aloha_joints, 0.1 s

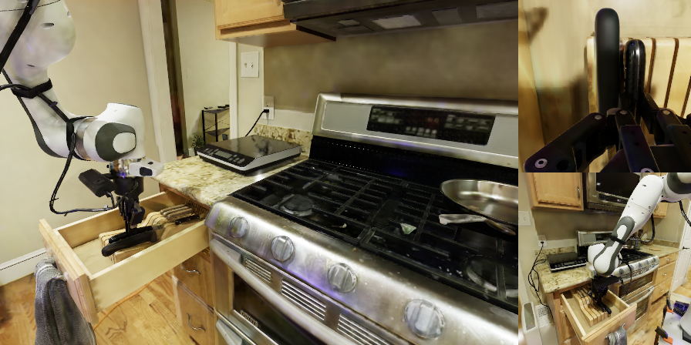R joints 12 20 5 -134 5 150 32, 468 151 -84, -10 5 -99, 36 93 1, 18. Camera 33 -414 320, 87 35 -34, 38 -93 2
[0.201, 0.350, 0.087, -2.345, 0.087, 2.623, 0.559, 0.20]

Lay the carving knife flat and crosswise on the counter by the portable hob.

[0.163, 0.323, 0.107, -2.283, 0.136, 2.452, 0.507, 0.00]
